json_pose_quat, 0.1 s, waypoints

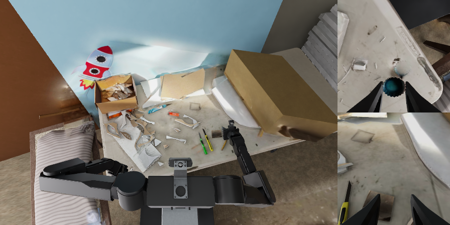R 449 -321 108, 79 18 -58, 22 -98 0, 41. L 136 338 58, -6 -12 -99, -93 36 2, 30. Camera -110 25 1355, 47 3 -88, 2 -100 -2
{"right": {"position": [0.449, -0.321, 0.108], "rotation": [0.050, -0.884, -0.099, -0.454], "gripper": 0.041}, "left": {"position": [0.136, 0.338, 0.058], "rotation": [0.060, 0.564, -0.823, 0.030], "gripper": 0.030}}

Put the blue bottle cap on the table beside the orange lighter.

{"right": {"rotation": [0.052, -0.884, -0.105, -0.452], "gripper": 0.042}, "left": {"position": [0.178, 0.312, 0.073], "rotation": [0.054, 0.600, -0.798, 0.038], "gripper": 0.020}}
